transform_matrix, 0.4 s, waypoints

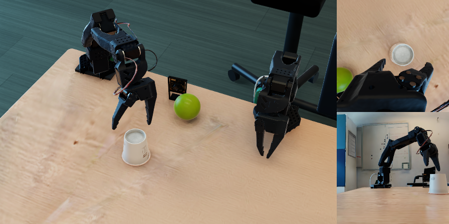R 206 219 84, 23 26 -94, 74 -68 0, 68. Camera 997 596 933, -68 -27 -68, -37 93 0
matrix: 0.635 0.737 0.232 0.206 0.689 -0.676 0.260 0.219 0.349 -0.005 -0.937 0.084; gripper: 0.068

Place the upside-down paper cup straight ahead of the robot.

matrix: 0.635 0.738 0.228 0.213 0.692 -0.674 0.256 0.229 0.343 -0.005 -0.939 0.057
